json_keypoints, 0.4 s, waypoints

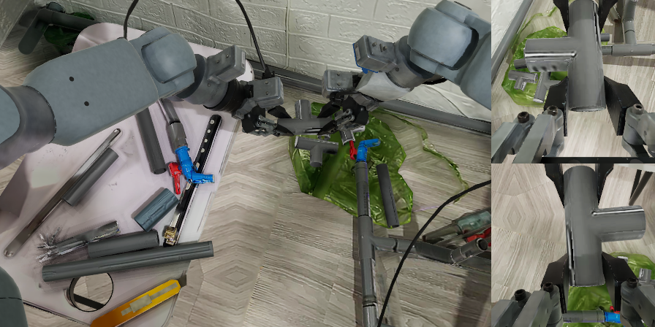R 537 -157 331, 4 47 -88, 100 -9 -1, 29. L 542 -97 329, -6 -69 -72, -100 9 0, 29. Camera 105 31 1196, 39 -4 -92, -11 -99 0
{"right": {"points": [532.3, -213.4, 436.4, 512.7, -154.8, 330.7, 561.0, -159.2, 330.4]}, "left": {"points": [549.5, -14.4, 415.4, 517.7, -95.1, 328.9, 566.5, -99.4, 328.9]}}

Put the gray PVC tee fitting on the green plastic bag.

{"right": {"points": [532.8, -214.0, 436.7, 527.7, -157.1, 330.7, 547.7, -158.9, 330.7]}, "left": {"points": [548.9, -14.8, 415.5, 508.3, -94.7, 329.2, 574.2, -100.6, 329.0]}}
